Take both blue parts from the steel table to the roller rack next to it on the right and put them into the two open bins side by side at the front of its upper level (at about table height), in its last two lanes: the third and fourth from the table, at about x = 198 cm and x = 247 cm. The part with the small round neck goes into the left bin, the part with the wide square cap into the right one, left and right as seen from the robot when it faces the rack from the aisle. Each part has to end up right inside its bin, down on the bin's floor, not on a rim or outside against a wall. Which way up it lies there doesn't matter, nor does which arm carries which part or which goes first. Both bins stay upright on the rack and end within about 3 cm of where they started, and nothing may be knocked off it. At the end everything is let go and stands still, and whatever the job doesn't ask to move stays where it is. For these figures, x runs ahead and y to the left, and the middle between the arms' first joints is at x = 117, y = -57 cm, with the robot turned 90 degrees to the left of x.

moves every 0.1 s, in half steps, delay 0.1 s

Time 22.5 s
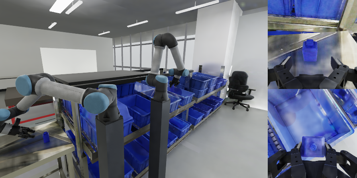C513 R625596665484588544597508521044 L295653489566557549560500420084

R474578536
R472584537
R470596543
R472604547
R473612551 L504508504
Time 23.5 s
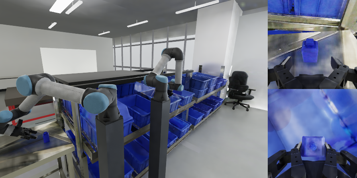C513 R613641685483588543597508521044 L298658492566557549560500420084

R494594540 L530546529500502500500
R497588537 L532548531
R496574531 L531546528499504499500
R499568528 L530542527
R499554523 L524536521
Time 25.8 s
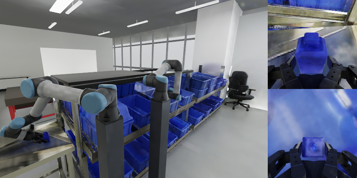C513 R611668696484589543597508521060 L309673501567557547558499418054

L499500499501500501460
L499500499500500500460
L499498499500500500460
L499498499500500500460
L500500500
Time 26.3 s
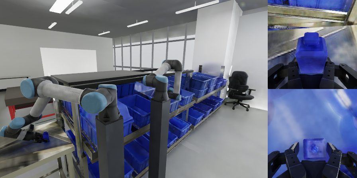C513 R611668696484589543597508521062 L309673501567557547558500418045

hold
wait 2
R501484493 L500484500
R503468487 L503468500
R504444477 L504442498
R506432476 L504428498499502501490
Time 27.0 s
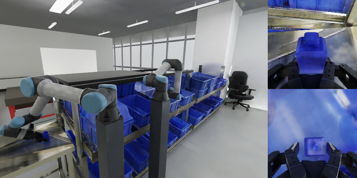C513 R612664694484589543597508521062 L309669501567557547558500418045

R506410466 L506406500
R509396463 L507394498
R513374452 L510374498500502500490
R517364448 L511362497
R522354439 L514348496499504501490
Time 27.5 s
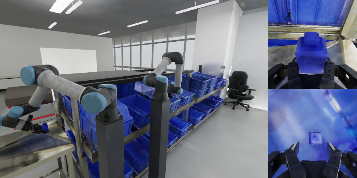C513 R614641684484589543597508521062 L311645500568557546557500417045

R527354436 L514344496
R536356433 L514342496500504503490
R541358432 L514342496501504501490
R544360429 L514342496
R544360429 L514342496499504501490
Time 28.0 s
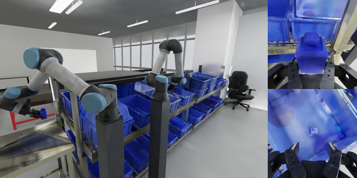C513 R622609670483589543597508521062 L314610499568558544555500416045

R533358433500494497500 L514342496
R522354436498492496500 L515342495499506501490
R504348442497486495500 L515344498
R495346445497486495500 L517342499
R482344452495482493500 L524344506500504503490
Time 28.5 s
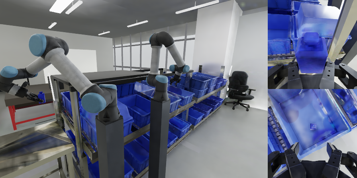C513 R626577655482590540596507528062 L317576498569558542552500415045

R476346457494482492500 L530344511
R468346461492480491500 L545350521499506504490
R464348462492480491500 L554354529
R455350460492478491500 L573368544500506503490
R448350462492476491500 L584380553
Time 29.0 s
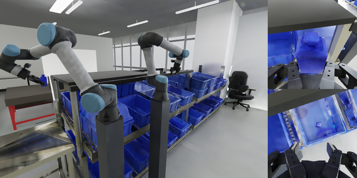C513 R619543646482593532591503542062 L327543502569560540550500413045

R432358459494472492500 L602402566499506501490
R420366458495468493500 L609416573
R401382455497464495500 L621440581499504501490
R390390456496462496500 L623452585500504503490
R373410454497460497500 L629472590
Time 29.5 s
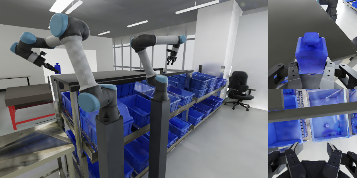C513 R601515636479595523578502563062 L351526519570561537547500412045

R364422454499460499500 L627482592499504501490
R354442456500458500500 L630494591
R351450456500458500500 L627496592500504500490
R347466458501456501500 L627498592500504500490
R345474458503456503500 L627498592
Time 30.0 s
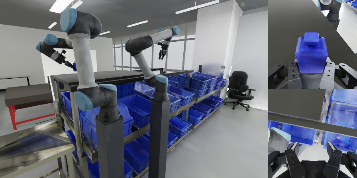C513 R569502626473595514554503584062 L379524539570562535544500410045

R343486460502456504500 L629498590499504501490
R340492460502458504500 L629498590
R340496460503458505500 L627498592499504501490
R339498461502458507500 L627500592
R340500460502458507500 L629500590499504501490
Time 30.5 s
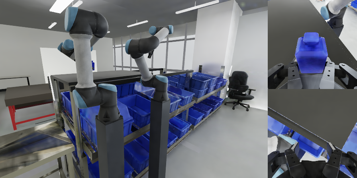C513 R534500618466594506524503597062 L407523560571563533542500409045

R340502460500458506500 L629500590
R340502460502458507500 L629498590500506500490
R342502461502458507500 L629500590
R348504461502460507500 L624500586499504501490
R350504461500460506500 L620504582
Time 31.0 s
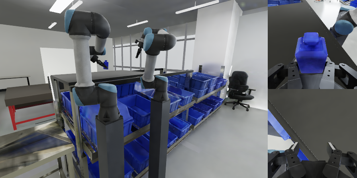C513 R499500609461592495491501600062 L436523580571563531540500408045

R368502465499466504500 L604504573499504501490
R378500469499468504500 L595504568
R402500475502474504500 L578502556
R412500478502476504500 L569502548
R435498483502484504500 L550502537
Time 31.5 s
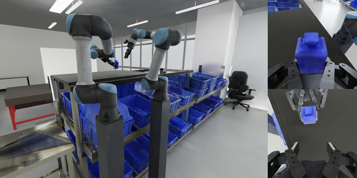C513 R474500603461591486468500595062 L456523595571564530538500408045

R447498485500486503500 L540502530499502501490
R473496492500494503500 L522502517
R486496495 L510502509
R499496499
hold
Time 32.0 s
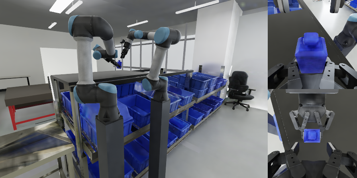C513 R467500601461590484463500593062 L461523598571564529537500407045

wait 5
R493512496
R488524495
R481542491
R480550490
R478556489
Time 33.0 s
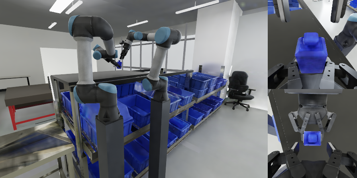C513 R464505600460590484463499593062 L461523598571564529537500407045

R480554490
R484546494
R487540494
R494522498500500497493 L500498500
R497512497500500497493 L500496500
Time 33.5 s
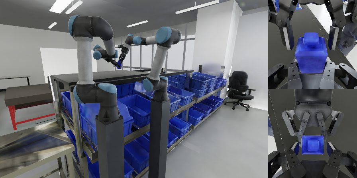C513 R461514598460590484463499593062 L461523598571564529537500407045

R501502501500500497489 L500496500
L501496499
R501500501499500499494 L501496499
L501494499
R499498501500500500494 L499494499
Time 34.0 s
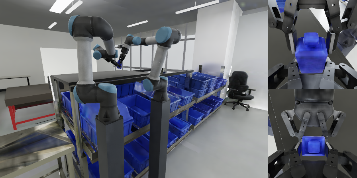C513 R461513598460590484463500593049 L461523599571564529537500407045

R500498503 L499492499
R500498503500500500460 L499492499
R500498500499500499460 L500492500
R500498500499500499460 L499492499
R500500500499500499460 L499492499
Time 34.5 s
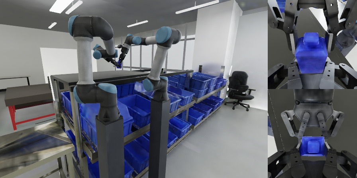C513 R461513598460591484463500593046 L461522599571564528537500407045

L500494497
L499494499
L500494500
L500496500
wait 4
R503504500
R503504500
R503504500
R503504500
R503506500
R503504500 L501498499500500500540
R501502501 L500496500500500500540
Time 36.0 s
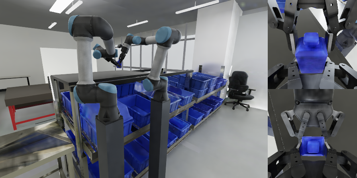C513 R461512598460590484463500593046 L461522599571564529537500407045

L500496500500500500540
R501502501 L500498500500500500532
R517500507 L491494495497500500521
R531496514 L480488493497500500509
R554494524 L464478487
